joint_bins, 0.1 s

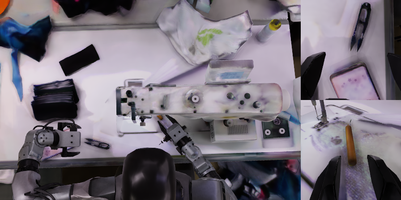R joints 3 -25 32 -4 7 -9 8, 217 -43 18, 74 59 -32, 63 -77 2, 32. L joints 33 94 11 4 -29 -26 -65, 139 264 76, -3 -51 -86, -100 2 2, 81. Camera 125 8 1104, 15 0 -99, 0 -100 0

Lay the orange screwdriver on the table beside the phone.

125 130 128 131 128 129 128 95 127 128 127 130 128 127 127 255
